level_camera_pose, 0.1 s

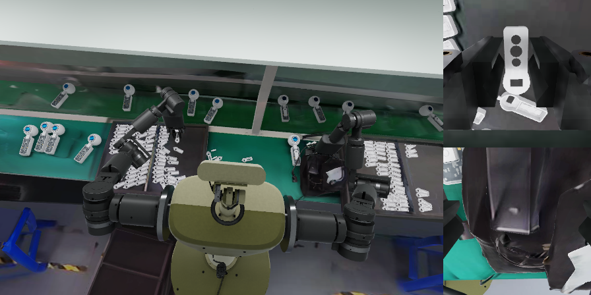R 488 1136 562, 0 100 1, 99 0 -12, 78. L -215 1198 734, 0 100 0, 100 0 -3, 19. Camera 1249, 2 88 48, 100 -2 0
R622784390500600501599500488078 L446800434500600500600500497019

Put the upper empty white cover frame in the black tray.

L444803435500600501600500498014
